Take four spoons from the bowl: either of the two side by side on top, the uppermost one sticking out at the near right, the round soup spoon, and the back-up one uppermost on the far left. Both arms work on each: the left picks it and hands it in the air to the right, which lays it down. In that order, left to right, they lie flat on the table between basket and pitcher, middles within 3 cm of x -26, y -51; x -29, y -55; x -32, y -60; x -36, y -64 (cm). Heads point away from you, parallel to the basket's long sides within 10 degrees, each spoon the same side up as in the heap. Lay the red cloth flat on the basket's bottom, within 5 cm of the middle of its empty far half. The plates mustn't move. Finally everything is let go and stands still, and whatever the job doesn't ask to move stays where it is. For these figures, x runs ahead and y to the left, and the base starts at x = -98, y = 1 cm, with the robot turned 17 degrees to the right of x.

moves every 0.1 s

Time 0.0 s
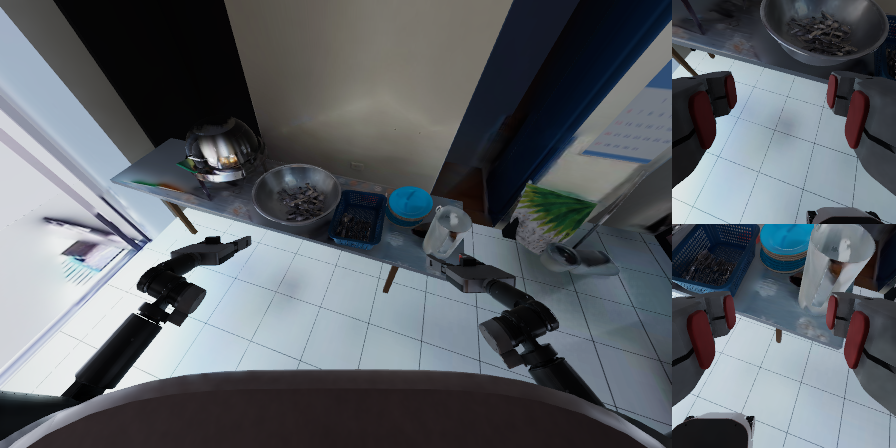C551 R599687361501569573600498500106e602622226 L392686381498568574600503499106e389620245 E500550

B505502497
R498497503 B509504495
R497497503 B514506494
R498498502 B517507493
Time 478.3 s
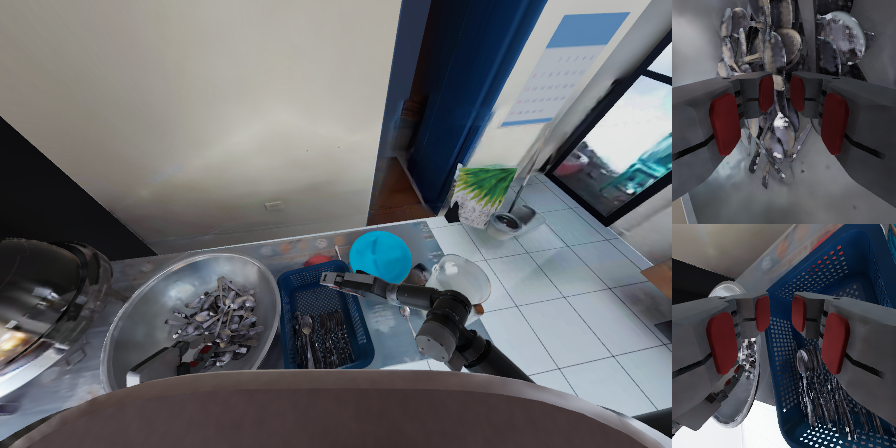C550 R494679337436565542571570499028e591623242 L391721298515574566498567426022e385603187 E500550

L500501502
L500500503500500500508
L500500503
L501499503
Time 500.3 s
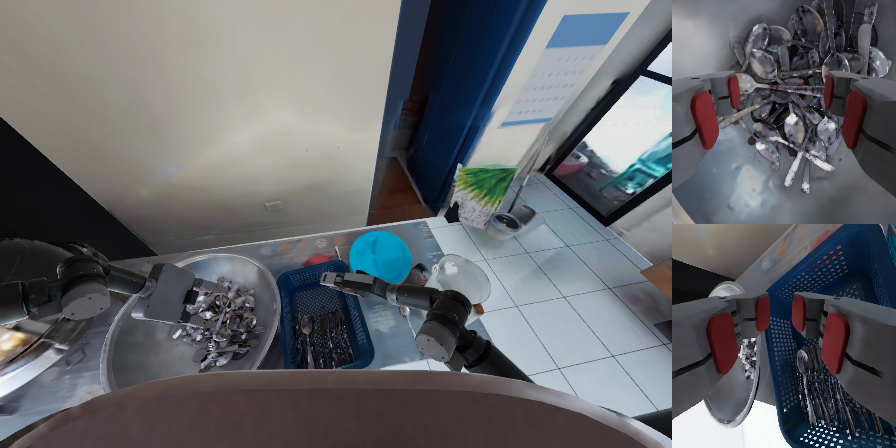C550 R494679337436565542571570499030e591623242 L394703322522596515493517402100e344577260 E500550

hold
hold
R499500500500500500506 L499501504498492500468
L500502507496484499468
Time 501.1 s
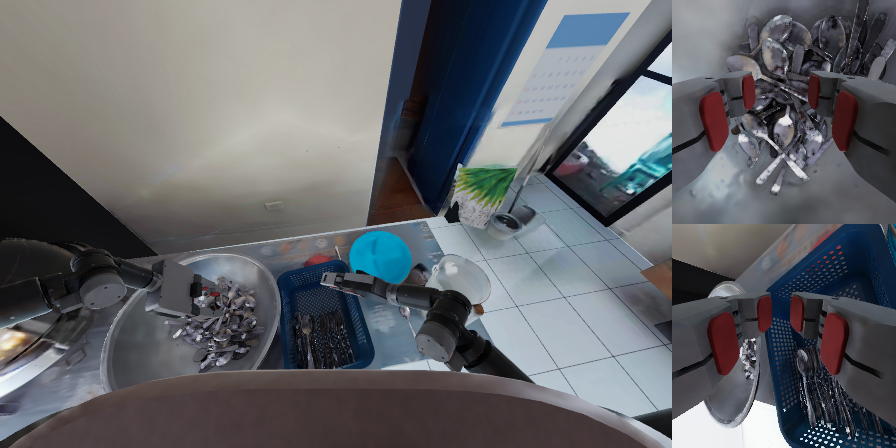C550 R494679337436565542571570499026e591623242 L394705326520597515526510404066e348584260 E500550

L502501510497482498500
L502502509496482498500
L502501510496482498500
L501501510497482498500
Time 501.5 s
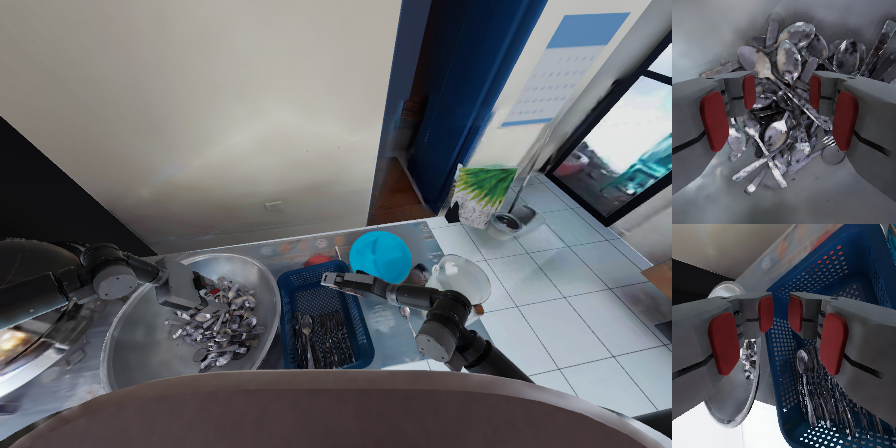C550 R494679337436565542571570499027e590623242 L395706331518597515555503416065e352588263 E500550

R500499500500500500505 L502501510497482498500
L502502509496482498506
L502501510496482498500
L502501510497483498500
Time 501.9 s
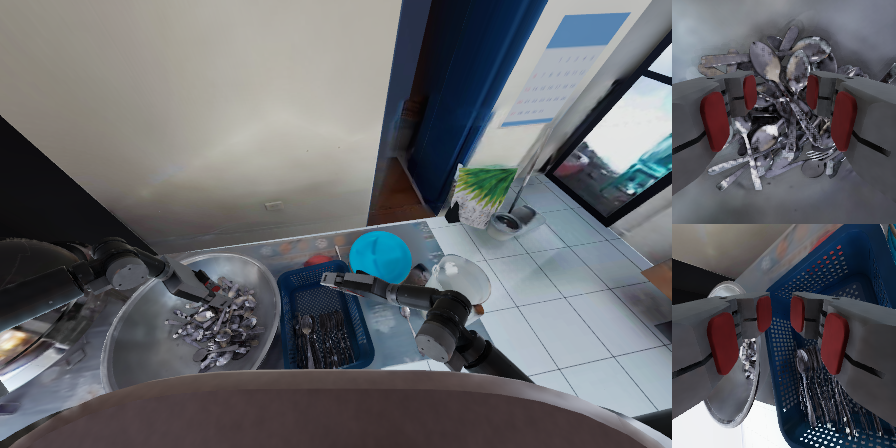C550 R495679337436565542571570499027e590623242 L395707334517597514573497432063e355591265 E500550

L502500507499490499507
L501500505498491499500
L501501506497488499500
L501500507498489499505
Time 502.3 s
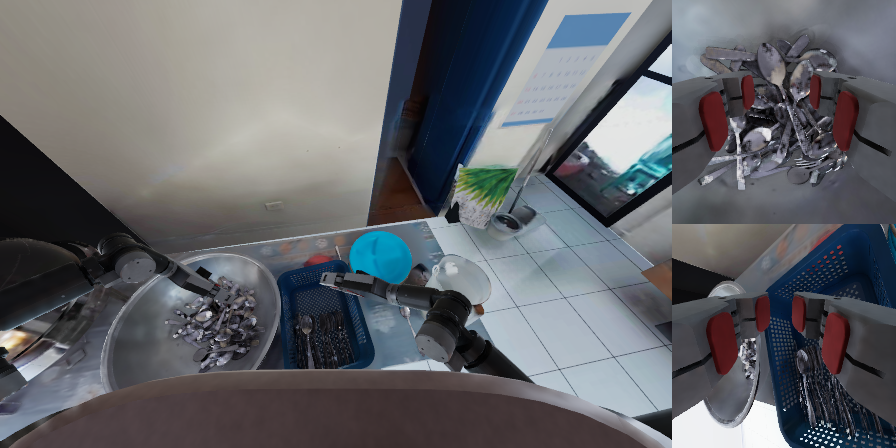C550 R495679337436565542571570499031e590623242 L395707337516598514584494447069e358592267 E500550

L502500506498490499500
L501501505498490499500
R500500500500500500505 L501501505499491499505
L501500505499492499500
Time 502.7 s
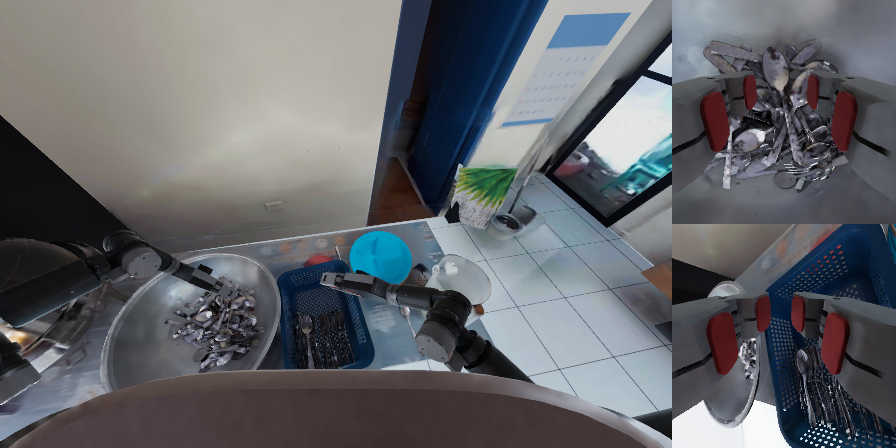C550 R495679337436565542571570499026e590623242 L395708339515598514592491461065e361594269 E500550

L501500504498493499500
R500499501500500500505 L501500504498493499500
L501500504499494499500
L501500503499495500505
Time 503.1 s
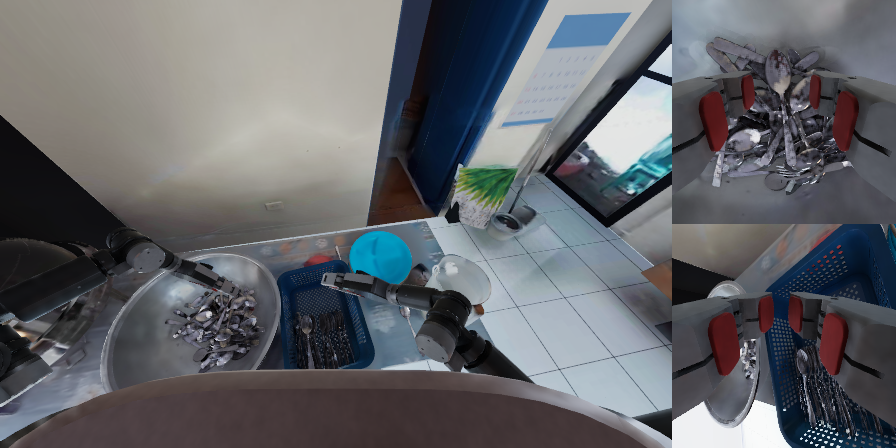C550 R495679337437565542571570499024e590623242 L395708341515598513595489470069e363594271 E500550

L500500503499495500500
L501500503499495499500
L500500502499496499507
L501499502500497500500
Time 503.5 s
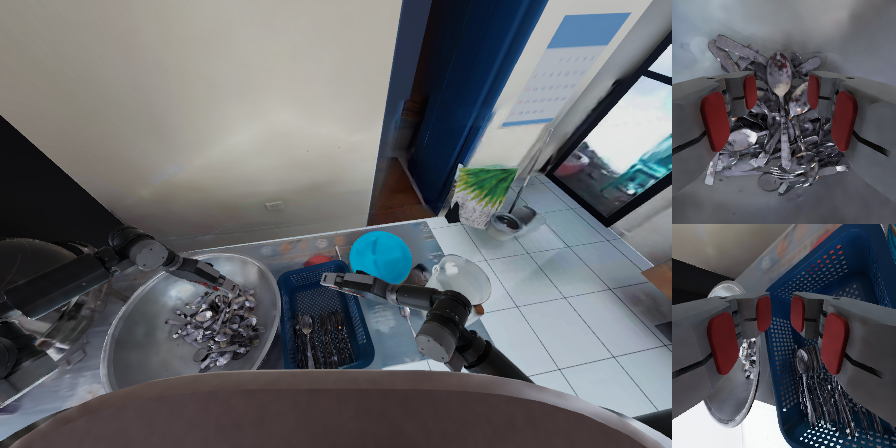C550 R495679337436565542571570499029e590623242 L395708342515598513597488477064e364594272 E500550

L501500502500496500500e505504499
L500500502499495500505
L501500503499495499500
R500500500500500500506 L501500502499496499500
